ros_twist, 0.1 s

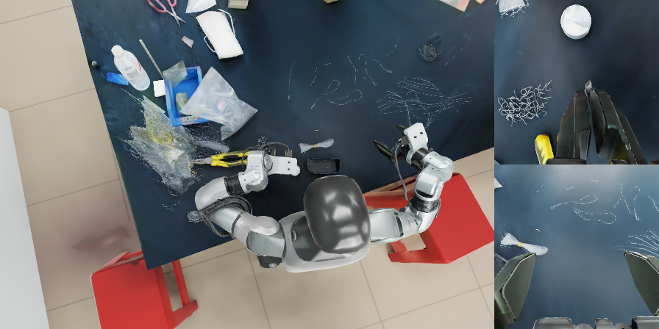R 243 -268 176, 72 35 -60, 41 -91 -4, 82. L 195 70 68, -5 -35 -94, -98 20 -2, 4. Camera 63 186 1041, 16 -3 -99, -12 -99 1

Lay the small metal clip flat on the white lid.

right_twist: {linear: {x: 0.000, y: 0.000, z: 0.000}, angular: {x: 0.00, y: 0.00, z: 0.00}}
right_gripper: {position: 0.082}
left_twist: {linear: {x: 0.002, y: -0.142, z: 0.006}, angular: {x: 0.18, y: -0.06, z: -0.55}}
left_gripper: {position: 0.000}
